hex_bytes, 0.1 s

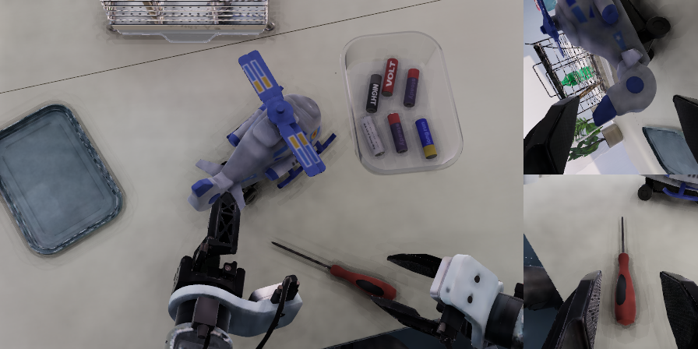R 134 649 111, -82 42 39, 43 0 90, 42. L -44 616 164, 8 42 90, -30 87 -38, 69. Camera 700, 0 94 33, 100 0 0

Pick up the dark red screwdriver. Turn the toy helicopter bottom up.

7D27F185B80A7FF7FD7DD80F81786C8027A28062A4
